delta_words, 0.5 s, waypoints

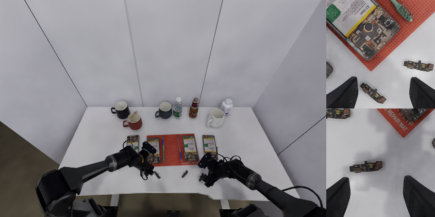R 208 804 263, -21 96 20, 66 -1 75, 59. L -101 793 302, 18 97 19, 75 -1 -66, 59. Camera 853, -1 75 66, 100 2 0

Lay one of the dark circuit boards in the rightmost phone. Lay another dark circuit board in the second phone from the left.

R left 21 down 5 tipnear 3 ccw 7 tipright 1 close 1 L right 48 down 16 near 24 tipnear 5 cw 8 tipleft 5 close 1
